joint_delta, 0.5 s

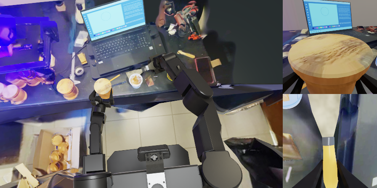R joints -61 5 65 -26 27 51 -13, 611 -63 20, 25 41 -88, 89 26 37, 24. L joints 1 -9 -1 80 7 -13 6, 486 211 57, 97 -22 -5, -22 -98 -1, 83. Camera 70 29 1252, 29 -2 -96, -10 -99 -1

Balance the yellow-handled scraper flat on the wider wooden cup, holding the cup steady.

R498494502510501502497493 L500504498499500501502487
